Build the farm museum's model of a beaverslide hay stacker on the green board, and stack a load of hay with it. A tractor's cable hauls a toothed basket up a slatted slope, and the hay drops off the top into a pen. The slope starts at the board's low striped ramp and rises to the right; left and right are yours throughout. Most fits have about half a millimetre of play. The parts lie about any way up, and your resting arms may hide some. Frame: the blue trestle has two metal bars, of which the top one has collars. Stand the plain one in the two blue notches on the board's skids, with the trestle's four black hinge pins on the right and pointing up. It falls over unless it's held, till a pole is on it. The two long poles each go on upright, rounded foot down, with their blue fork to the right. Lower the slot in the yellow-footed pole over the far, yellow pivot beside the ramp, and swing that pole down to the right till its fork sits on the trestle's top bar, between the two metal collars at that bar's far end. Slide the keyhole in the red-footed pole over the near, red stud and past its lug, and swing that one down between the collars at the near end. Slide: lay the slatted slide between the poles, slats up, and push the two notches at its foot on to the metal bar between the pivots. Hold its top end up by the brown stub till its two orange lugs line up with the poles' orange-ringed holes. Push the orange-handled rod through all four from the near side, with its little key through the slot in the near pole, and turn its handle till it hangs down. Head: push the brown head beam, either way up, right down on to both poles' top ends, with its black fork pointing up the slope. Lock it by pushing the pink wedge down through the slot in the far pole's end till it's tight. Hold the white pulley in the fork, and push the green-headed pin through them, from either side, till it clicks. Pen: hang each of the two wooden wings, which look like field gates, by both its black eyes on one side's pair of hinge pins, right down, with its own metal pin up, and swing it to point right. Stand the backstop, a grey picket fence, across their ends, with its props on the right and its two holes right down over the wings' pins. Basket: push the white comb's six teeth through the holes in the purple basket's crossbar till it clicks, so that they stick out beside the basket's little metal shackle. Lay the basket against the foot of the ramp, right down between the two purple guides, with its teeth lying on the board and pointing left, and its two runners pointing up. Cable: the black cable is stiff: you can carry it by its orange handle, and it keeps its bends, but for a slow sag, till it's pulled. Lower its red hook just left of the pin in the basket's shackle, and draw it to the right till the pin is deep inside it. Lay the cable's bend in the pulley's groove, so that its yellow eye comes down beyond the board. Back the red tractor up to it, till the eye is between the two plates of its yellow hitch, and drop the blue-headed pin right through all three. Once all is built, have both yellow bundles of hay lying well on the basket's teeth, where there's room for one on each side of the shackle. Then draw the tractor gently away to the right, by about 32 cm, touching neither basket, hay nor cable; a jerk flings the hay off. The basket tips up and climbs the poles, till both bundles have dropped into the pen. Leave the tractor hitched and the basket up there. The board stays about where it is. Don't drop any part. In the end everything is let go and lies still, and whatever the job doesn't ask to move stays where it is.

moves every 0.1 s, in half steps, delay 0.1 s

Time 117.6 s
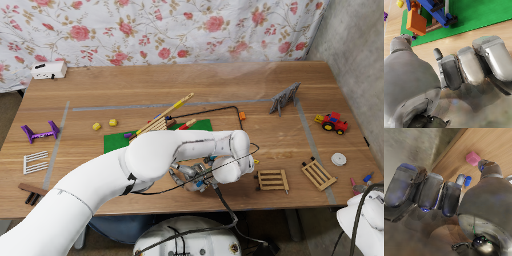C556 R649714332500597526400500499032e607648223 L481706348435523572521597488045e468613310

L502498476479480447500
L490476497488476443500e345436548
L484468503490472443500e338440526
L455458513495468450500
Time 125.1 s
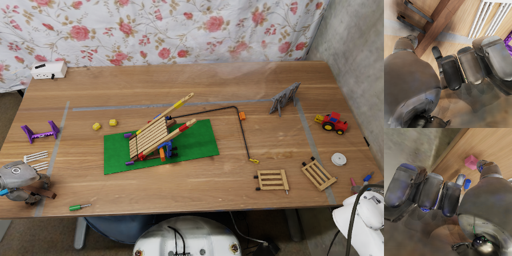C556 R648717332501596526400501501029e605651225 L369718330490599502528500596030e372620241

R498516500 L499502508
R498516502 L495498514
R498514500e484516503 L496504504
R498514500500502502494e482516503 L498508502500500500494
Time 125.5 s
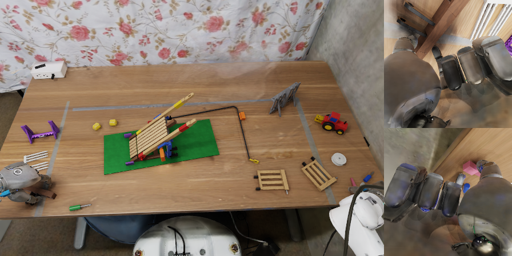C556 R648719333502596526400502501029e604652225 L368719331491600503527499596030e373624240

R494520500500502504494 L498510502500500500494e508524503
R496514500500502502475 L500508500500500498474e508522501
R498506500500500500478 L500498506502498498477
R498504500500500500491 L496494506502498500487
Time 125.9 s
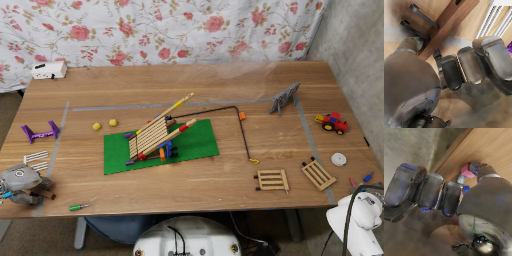C556 R648721333501596527400501501011e602654226 L368721331491600503527500596015e374627241

R500504498500500500491 L500498504502500500487
R500504498500502500491 L500498502500500500487
R500504496
R500504498
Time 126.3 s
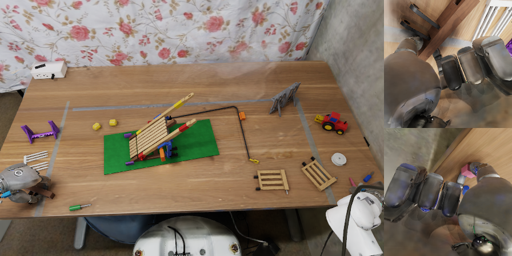C556 R648721333502596527400501502011e602654226 L368720331491600503527499596015e374627241

R498504498
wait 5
R500482498 L500482500
R500462498 L500462500
R489442509502494502491 L503452508502488500490
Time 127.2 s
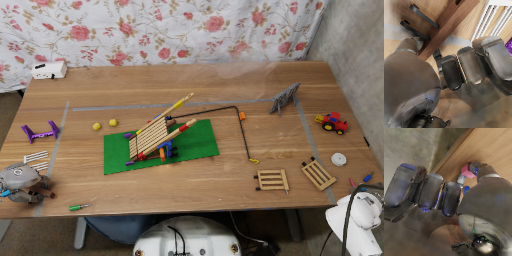C556 R647720331500597525400500503011e603653225 L368717331491600503527500596015e374626238

R480428523506490504491 L509454517502476502490
R441438540511478515491 L517470523502460502490e521534417
R408450554517470521491 L522478531502448500490e534554412
R390458561518464525491 L528482536502444500490
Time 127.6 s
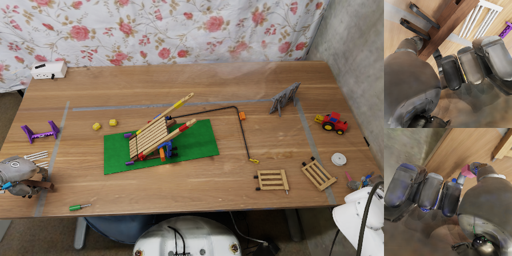C556 R635710338486594530401489489011e605650223 L371712336490600500499500600015e377630227

R388460561516464525491 L531480540504444502490
R388458561514466525491 L537488540504444500490
R388458563515466523491 L540496539504446498490
R387456567513466521491 L541502541504446498490
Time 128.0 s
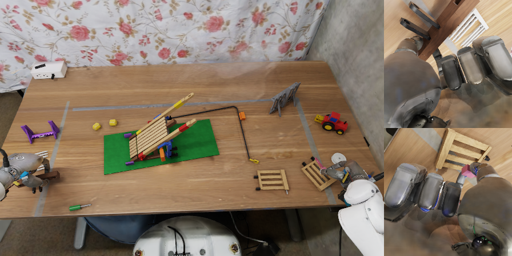C556 R611705349460586532411472464011e606649222 L374710343489599496458499591015e386643219

R385456567513466521491 L543506543504446498490
R385458569511468519491 L547514543502446498490
R385462567509470519491 L547518545502446498490
R381460569507470518491 L547522543502452496490
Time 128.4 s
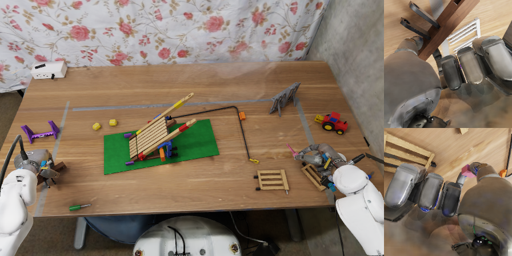C556 R588699361441577525426462444011e607650230 L379712350490599493425497566015e397655227

R381460569505470516491 L545526541502456496490
R381458571505474514491 L532528530502464498490
R381458571503476516491 L528526526502470498490
R377460568501478516491 L517524515500480498490
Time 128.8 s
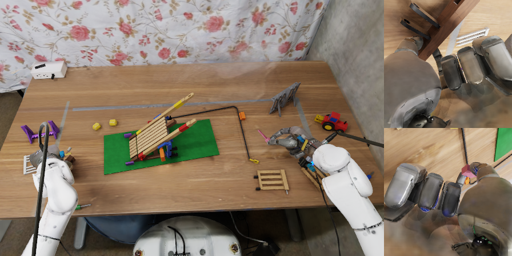C556 R563694373428568514443453432011e606653246 L384717357492599493410496543015e407664240

R381460569501478514491 L513520513500486498490
R379460568499480514491 L504516504500492500490
R379460568497484514491 L504516502
R386460563497488512491 L500510500
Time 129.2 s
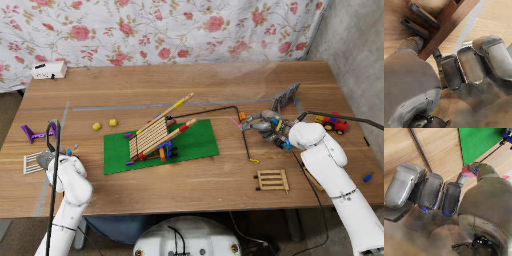C556 R540689385420560502457446428011e601654265 L386720358493599492408497538015e412666245

R394462557497490512491 L500504500
R415468549497492510491
R431472540497494508491
R456480529
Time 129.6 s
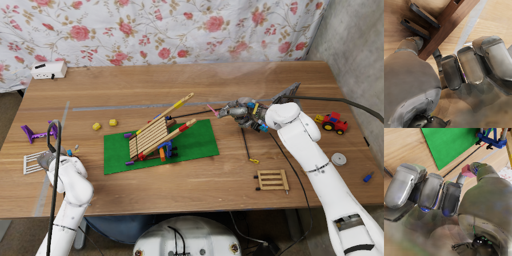C556 R522684393416554496465441427011e593654280 L386721358494599492407497538015e412666245

R469484520500498502491
R487490513
R497490508
R504492504
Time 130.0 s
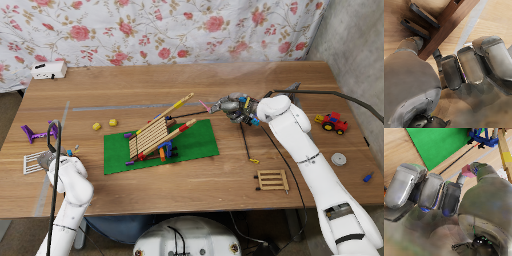C556 R518683395415553495467439428011e590654284 L386721358494600492407497538015e412667245

R504494504
R502492504
R502492504
R502494504
R502496502
R502496502
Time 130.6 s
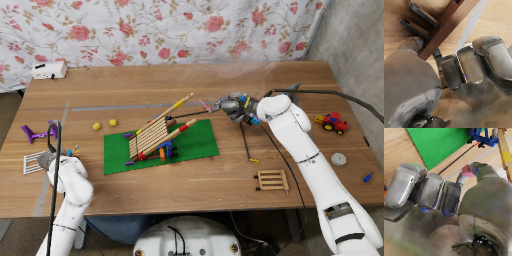C556 R518682396415553495467440427011e590654284 L386721358494600492407497538015e412667245

hold
hold
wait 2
L500500500500500500518
L500500500500500500518
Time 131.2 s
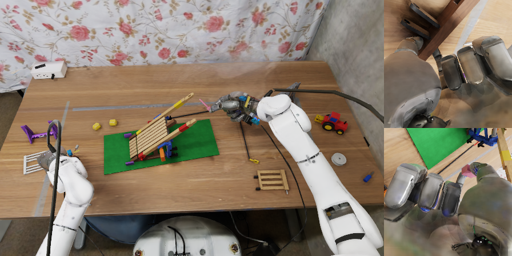C556 R518682396415553495467440427011e590654284 L386721358494600492407497538015e412667245

L500500500500500500514
hold
hold
hold
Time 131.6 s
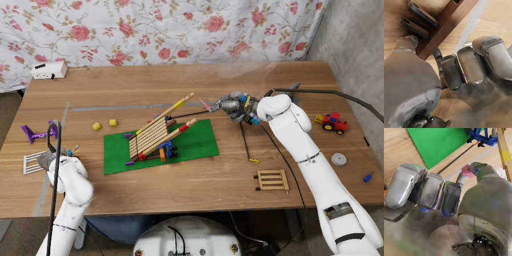C556 R518682396415553495467440427011e590654284 L386721358494600492407497538029e412666245

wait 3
L502488500
L502476502
L504458502500508502500
L504448502500516502500
L502458496498530504500
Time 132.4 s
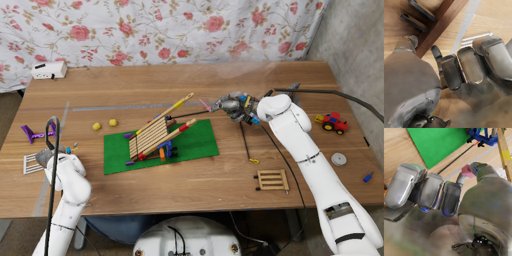C556 R518682396415553495467440427011e590654284 L387714359492599492409496542029e408664243

L503470490496542506500
L501478484497546508506
L499480484497546508506
L499484484497544508507
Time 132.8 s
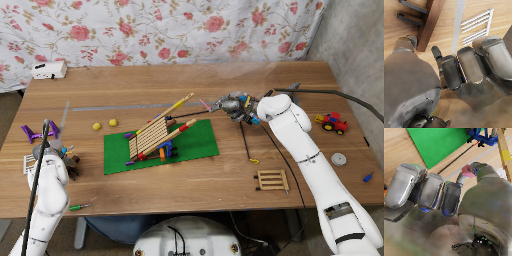C556 R518682396415553495467440427011e590654284 L388710357487599493427495568033e398658235

L497484486497544508500
L497490486495544508500
L495492486495544508500
L495496486495544508500
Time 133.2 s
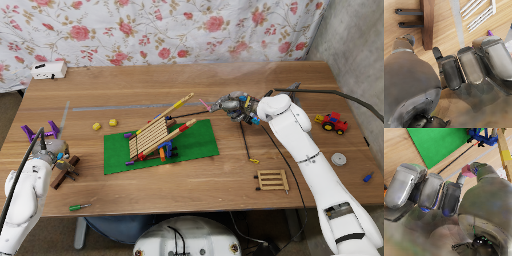C556 R518682396415553495467440427011e590654284 L389708355481598497453494588037e388648228

L495498484495544508500
L495502484495546508507
L495506484495550508507
L495512484495554508500
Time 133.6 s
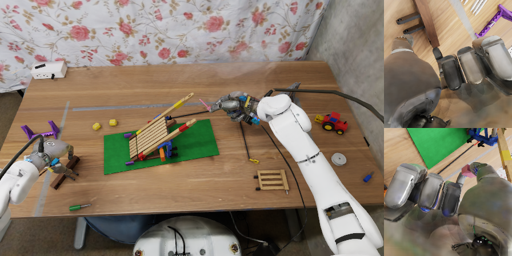C556 R518682396415553495467440427011e590654284 L390707352476597502486494599043e380638228

L495514482495556508500
L495518482493552508500
L495520486493548508500
L497522488496538506500
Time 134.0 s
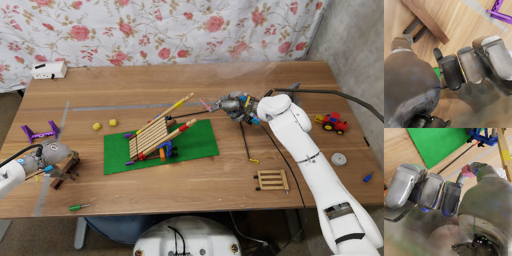C556 R518682396415553495467440427011e590654284 L390710350473596510525497597043e375628234

L499522488496530506500
L503518490496522504500
L502512494496516502500e507516518
L500508496498508500500e508520507
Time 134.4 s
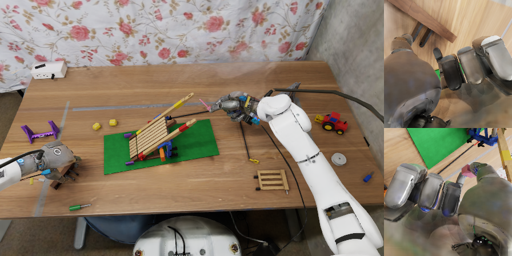C556 R518682396415553495467440427011e590654284 L390713348472595513541500591043e373626240

hold
L498496502
hold
hold
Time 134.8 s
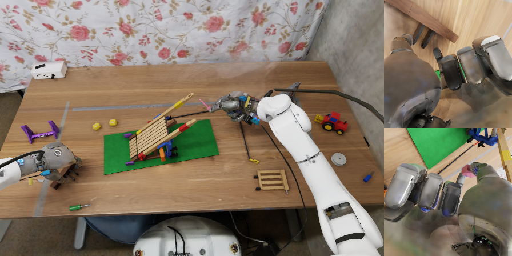C556 R518682396415553495467440427011e590654284 L390713348473595513541500591043e374628241

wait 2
L496510502500498502493
L494520504500498502493
L494522504
L496518504
